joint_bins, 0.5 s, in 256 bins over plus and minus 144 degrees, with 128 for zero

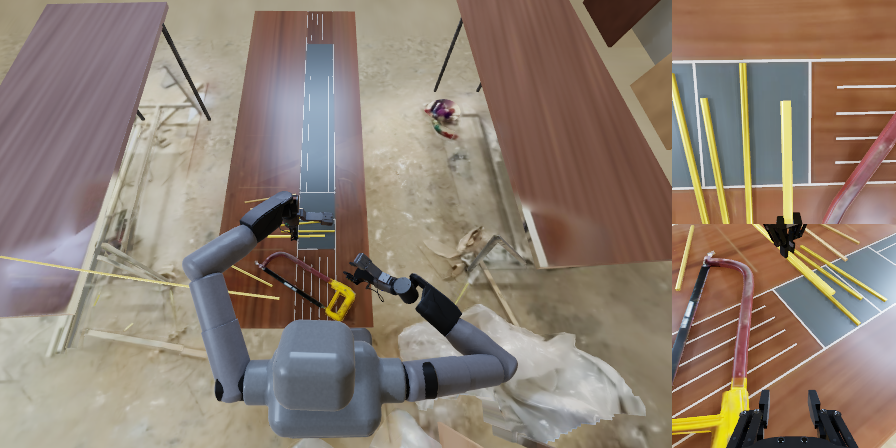R joints 9 69 -33 -128 54 32 10, 367 -85 92, 44 66 -61, 83 -56 -1, 35. L joints -106 19 127 -69 -46 36 -61, 513 129 78, 0 0 -100, -100 -1 0, 7. Camera 44 -15 1226, 41 -1 -91, -1 -100 1

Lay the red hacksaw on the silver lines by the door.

121 138 136 131 134 119 131 132 133 122 126 133 127 130 130 0
